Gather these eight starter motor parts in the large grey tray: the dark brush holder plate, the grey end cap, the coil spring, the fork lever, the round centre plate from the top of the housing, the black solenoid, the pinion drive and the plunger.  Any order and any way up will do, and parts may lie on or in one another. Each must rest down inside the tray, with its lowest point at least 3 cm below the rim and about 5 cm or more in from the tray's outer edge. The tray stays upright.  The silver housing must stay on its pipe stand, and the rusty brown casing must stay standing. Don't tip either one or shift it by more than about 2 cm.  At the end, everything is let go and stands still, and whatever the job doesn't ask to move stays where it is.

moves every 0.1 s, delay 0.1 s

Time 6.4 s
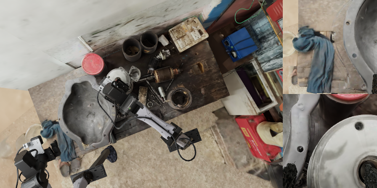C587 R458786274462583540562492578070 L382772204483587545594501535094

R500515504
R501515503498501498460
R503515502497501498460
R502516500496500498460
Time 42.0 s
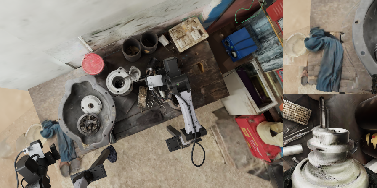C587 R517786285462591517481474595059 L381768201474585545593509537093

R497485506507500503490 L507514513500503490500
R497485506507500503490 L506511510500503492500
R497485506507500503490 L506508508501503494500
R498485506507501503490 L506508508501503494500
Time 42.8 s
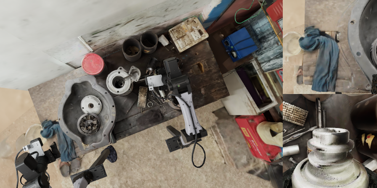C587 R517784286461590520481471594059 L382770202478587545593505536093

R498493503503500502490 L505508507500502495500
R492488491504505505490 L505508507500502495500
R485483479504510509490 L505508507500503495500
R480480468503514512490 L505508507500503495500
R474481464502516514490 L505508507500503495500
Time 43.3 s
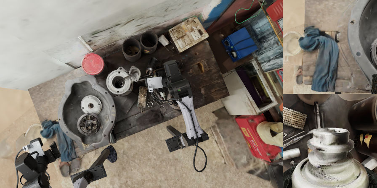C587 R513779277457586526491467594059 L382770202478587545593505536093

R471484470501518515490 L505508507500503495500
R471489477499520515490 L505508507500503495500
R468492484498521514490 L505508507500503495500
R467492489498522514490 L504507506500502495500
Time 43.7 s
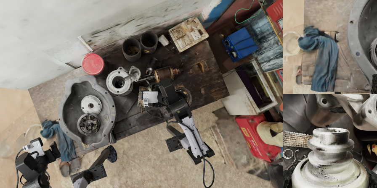C587 R504775263449581529508471595059 L383771203480587544593503535093

R464492494498523514490 L503505505501502497500
R462492497498524514490 L501502503
R459493501498524513490 L500500503
R457494504498524513490 L500497503
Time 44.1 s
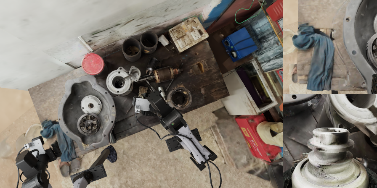C587 R494774255446578530523479595059 L383772203483588544594501535093

R455496507497525512490 L499497503
R453498510497525511490 L499497503
R450502514496525510490 L499497503
R445502518496524510490 L499497503
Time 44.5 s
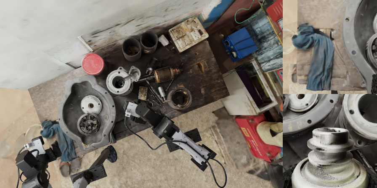C587 R482774247445578531539491592059 L383772203483588544594501535093

R443497520498524511490 L499497503
R441492520500523513490 L499497502
R441491520501523513490 L500498501
R441493520501522513490
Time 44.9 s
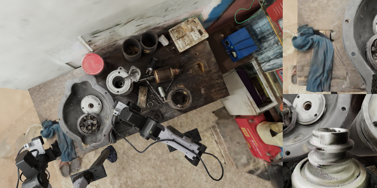C587 R466777245447579530554504584059 L383772204483588545594501535093

R441499521501521512490
R442505521501520511490
R443507521501519510490
R443510520502518510490
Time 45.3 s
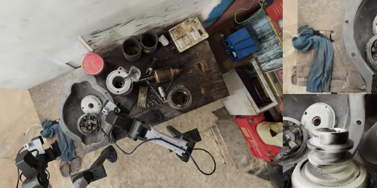C587 R453781244448580531564512576059 L383772204483588545594501535093

R444511520502518510490
R445512519503517510490
R445515519503516509490
R446516519503516509490
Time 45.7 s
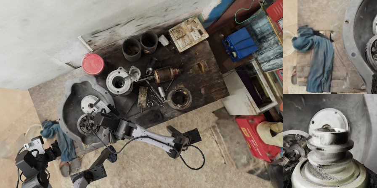C587 R441787243449580530570518569059 L383772204483588545594501535093

R447518519503516509490
R448520519504515508490
R450522519505515508490
R451524519505514508490
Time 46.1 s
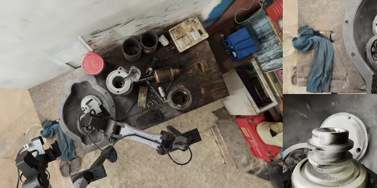C587 R428797243450581530575524561059 L383772204482587546594501535093

R453526519505514508490
R453527519506514508490
R453527519506514508490
R459528519507513508490
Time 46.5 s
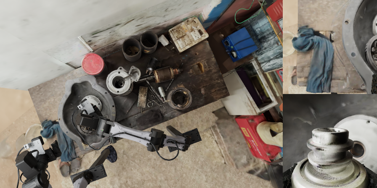C587 R418806243450581530579528555059 L383772204482587546594501535093

R467528518508512507490
R476526518509511505490
R478522520510510506490
R479520520510509506490
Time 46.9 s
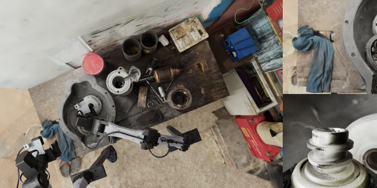C587 R412813242450581531580530551059 L383772204482587546594501535093

R481518520510509505490
R484521519510508503490
R487524518509508502490
R488523517509507502490
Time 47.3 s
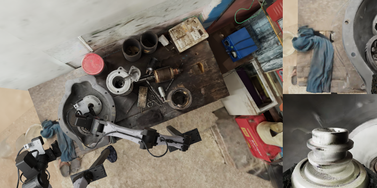C587 R410815243449580533581531550059 L383772204482587546594501534093

R489522516509507502490
R490524516510507502490
R491526516510507501490
R492523515509507501490
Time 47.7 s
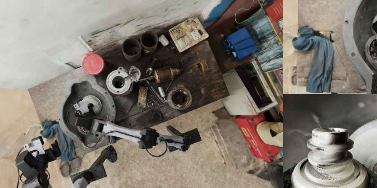C587 R409817244448578534581533549059 L383772204482587546594501534093

R495520514509506500490
R496520512508506499518
R497520511508505498518
R498519510507505498516
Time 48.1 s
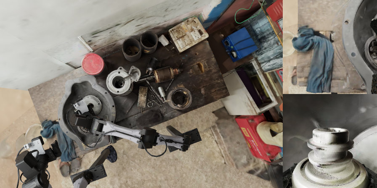C587 R407817245445575536580534549076 L383772204482587546594501534093

R501522509506505496500
R505525508505505494500
R507527509505505492500
R508528509505505492500
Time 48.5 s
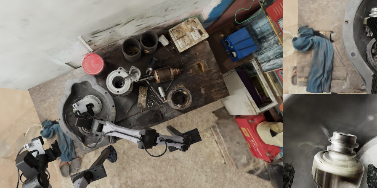C587 R405815245443573537579537549076 L383772204482587546594501534093

R508528509505505492500
R508528509505505492500
R508528509505505492500
R508528509505505492500
R508528508505505492500
R507528507504504493500
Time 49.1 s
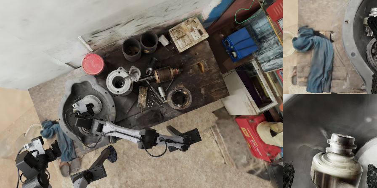C587 R406815246444573540580535549076 L383772204482587546594501534093

R506528505502503493500
R506527504501502493500
R506525504501502494500
R506525504501502494500
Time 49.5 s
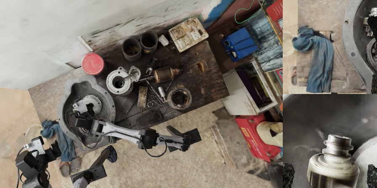C587 R406816246445573541581534548076 L383772204482587546594501534093

R506525504501502494500
R505524504501502494500
R505523504501502494500
R505522503501502494500
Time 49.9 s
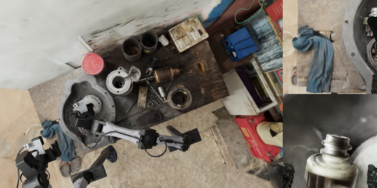C587 R406816247445573542581533548076 L383772204482587546594501534093

R504522503500501494500
R504522502500501494500
R504522502500501494500
R504522502500501494500
R504522502500501495500
R504522502500501495500
R504522502500501494500
R504522502500501495500
R504521502500501495500
R504522502500501495500
R512504496499501495500
R520488490498501496500
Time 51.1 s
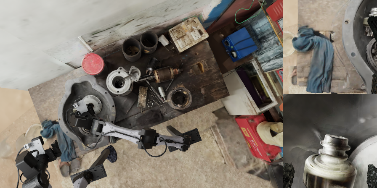C587 R407817247446573542581533548076 L383772204482587546594501534093

R535471491495503498500
R547449494493504502500
R554433500491505506500
R555431504489505509500
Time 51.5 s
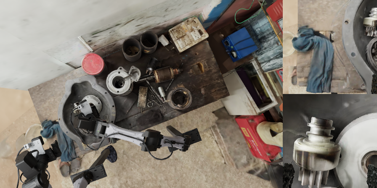C587 R417809243447575539583534545076 L383772204482587546594501534093

R558444510488506507500
R561459511487507504500
R557474507487506502500
R552482503487504501500
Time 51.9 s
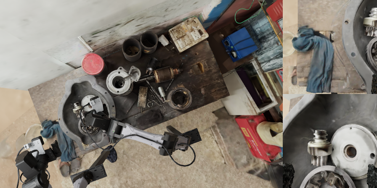C587 R433790248442573538581546535076 L383772204482587546594501534093

R548484501488503501500
R548486502489504500500
R550487503489504500500
R551489502489504500500
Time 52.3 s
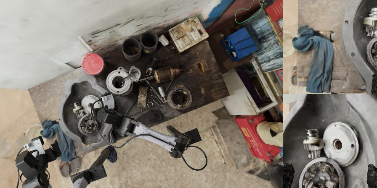C587 R448783250442574534581552526076 L383772204482587546594501534093

R553493503490505500500
R553497503490505500500
R552501502490505500500
R551504503490505500500
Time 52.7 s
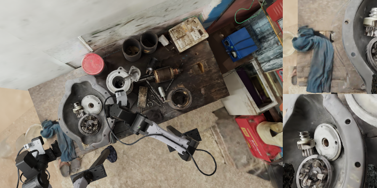C587 R461781254443574534582555518076 L383772204482587546594501534093

R550507504490505500500
R549509504490504500500
R548510505490504500493
R547511506490504500493
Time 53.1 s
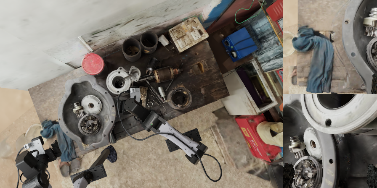C587 R477782259445576534582558505071 L383772204482587546594501534093

R545512506491503499500
R544511507489502498500
R543510508486501497500
R543509508485501497500
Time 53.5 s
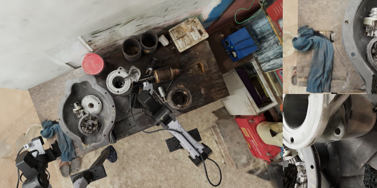C587 R490785265447578533582557494069 L383772204482587546594501534093

R540509509483501497494
R535510511482500496494
R532514513481500496500
R527521515481501496500
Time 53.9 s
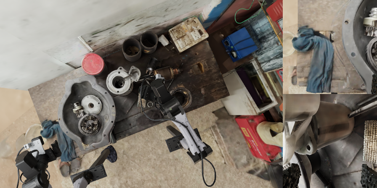C587 R504787274453584526583553480064 L383772204482587546594501534093

R523523517482501496500
R518522520484501497500
R515522524485502498500
R513523525486503499500
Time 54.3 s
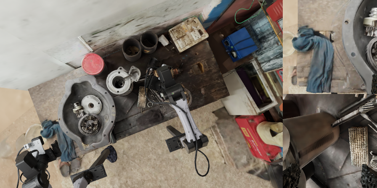C587 R509793283457588519583547471064 L383772204482587546594501534093

R511524525486504499500
R510525526486504499500
R509526526486504499500
R509527526486505499500
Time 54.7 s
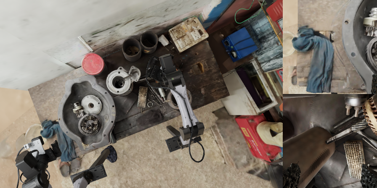C587 R511800296460590516582543463064 L383772204483587546594501534093

R509529524486505499500
R510531523485506499500
R510532522485506498500
R510537517484506498500
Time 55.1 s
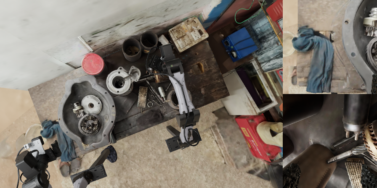C587 R513807309461591513581540457064 L383772204483587546594501534093

R510539510484506497500
R510538502484505497500
R511533500485505497500
R511525497487504498500
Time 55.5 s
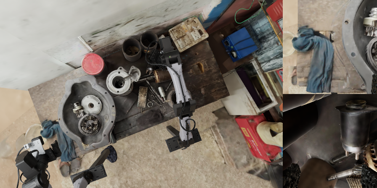C587 R513817316463593508579536451064 L383772204483587546594501534093

R511523493488503498500
R511523489489502497500
R509523488489502497500
R509526488489502497500
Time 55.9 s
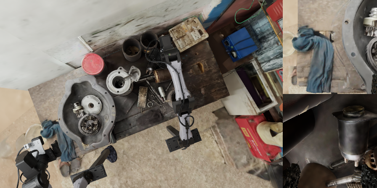C587 R513819317463593507579535450064 L383772204483587546594501534093

R509528488488502498500
R508530487488502498500
R508529489489502498500
R508529489489502498500
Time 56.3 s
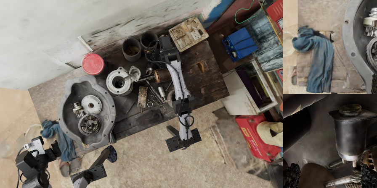C587 R514821316464593505579533449064 L383772204483587546594501534093

R508524491490502498500
R508522491491502498500
R508522491491501498500
R508521490491501498500
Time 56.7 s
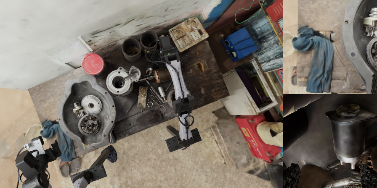C587 R514823316464593505579533448064 L383772204483587546594501534093

R508520490491501498500
R508520490491502498500
R508520490490502498500
R507520490490501498500
R507519490491501498500
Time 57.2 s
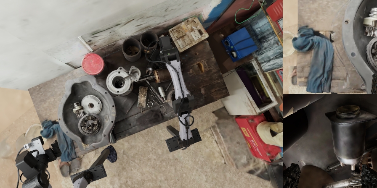C587 R514823316464593504579533448064 L383772204483587546594501534093

R507517491491501499500
R507515491492501499500
R507515490492501499500
R508515491492502498500
R508515490491502498500
R508515490491501498500
R507515490491501498500
R507515491492501499500
R507514491492501499500
R507514491492501499500
R508514490492501498500
R508514490492502498500
R508514490492502498500
R507514490491501499500
R507514490492501499500
R507514490492501499500
R508519491491501498495
R508523491491501498495
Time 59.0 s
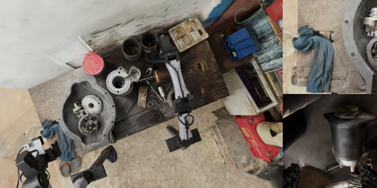C587 R514824316464593504579532448060 L383772204483587546594501534093

R508526492491501498500
R508528493490501498500
R508528491490501498500
R507528491490501498500
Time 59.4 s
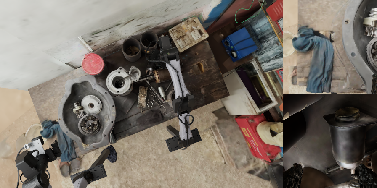C587 R514827316465593503579532448059 L383772204483587546594501534093

R507525493491501499500
R507526493491501499500
R507526492491501499500
R508523492492501498500
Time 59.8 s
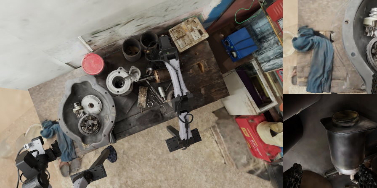C587 R513828317465593503579531448059 L383772204483587546594501534093

R508520491492501498500
R508519490491501498500
R508519489491501498500
R508519489491501498500
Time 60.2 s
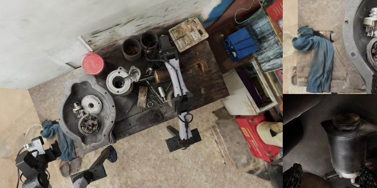C587 R513829317464593503579532448059 L383772204483587546594501534093

R508519489491501498500
R508519489491501499500
R508519489491501499500
R507518490491501499500
R507516491492501498500
R507514491493501499500
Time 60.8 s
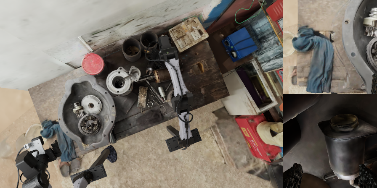C587 R514831317465594502579531447059 L383772204483587546594501534093

R507511492494501499500
R507510492494501499500
R507509492494501499500
R506509492494501499500
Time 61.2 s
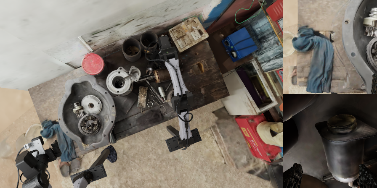C587 R514831317465594501579530447059 L383772204483587546594501534093

R506509492494501499500
R507509492494501499500
R506509492494501499500
R506509492494501499500
R506509492494501499500
R506509492494501499500
R506509492494501499500
R506509492494501499500
R505508492495501499500
R503506493496501499500
R501503495
R500500497
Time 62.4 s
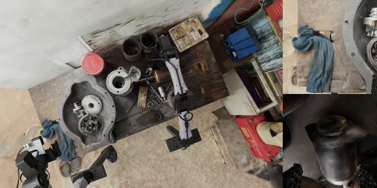C587 R515833316466594498579528445059 L383772204483587546594501534093

R500500497
R500500497
R499511500498500501500
R497522503
R495530506498500502500
R493533510
R492526511502500503500
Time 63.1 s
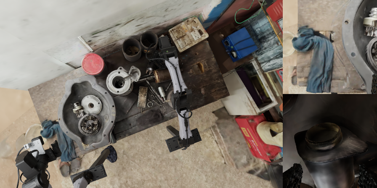C587 R515841317466594496579526444059 L383772204483587546594501534093

R492521509502500503500
R494514505
R495512504
R497510503500500500460
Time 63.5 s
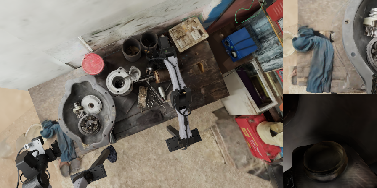C587 R514844318464593497578529445059 L383772204483587546594501534093

R497509502500500500460
R498509502500500500460
R498509502500500500460
R498509502500500500460
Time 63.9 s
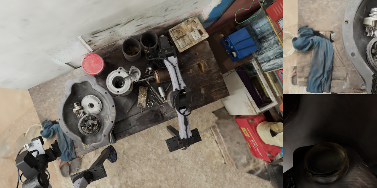C587 R514844318464593497578529445058 L383772204483587546594501534093

R498485499
R499460497
R498437497507501501490
R494415496515502504490
R491419497516502506460
